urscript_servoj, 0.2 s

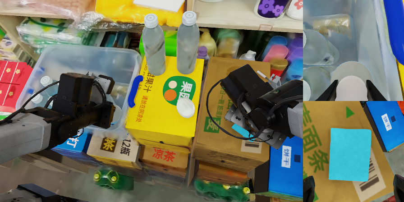R joints 39 105 63 -41 22 65, 305 -145 43, 33 -21 -92, -46 -88 3, 87. L joints -9 79 25 -2 -1 -1, 295 266 26, 56 -7 -83, -13 -99 0, 30. Camera 63 30 590, 43 17 -89, 19 -98 -10
servoj([0.6812, 1.8248, 1.1076, -0.7197, 0.3816, 1.1284]) # right
rq_move(28) # right
servoj([-0.1598, 1.3837, 0.4372, -0.0291, -0.0161, -0.0200]) # left
rq_move(178) # left

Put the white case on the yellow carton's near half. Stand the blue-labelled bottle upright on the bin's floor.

servoj([0.6565, 1.8250, 1.1476, -0.7407, 0.3875, 1.1779]) # right
servoj([-0.1562, 1.3954, 0.4300, -0.0441, -0.0114, -0.0187]) # left
rq_move(255) # left
